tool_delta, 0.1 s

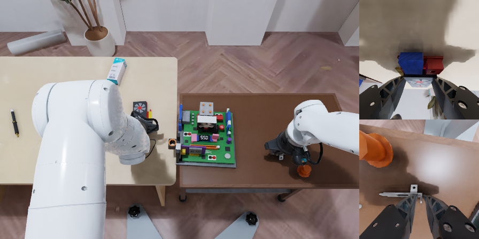R 344 791 343, -1 100 8, -99 0 -13, 18. L -155 799 470, -6 71 70, -100 0 -8, 53. Camera 814, 0 86 51, 100 0 0

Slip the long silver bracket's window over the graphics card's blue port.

R499499501500500500482 L500500500500500500459
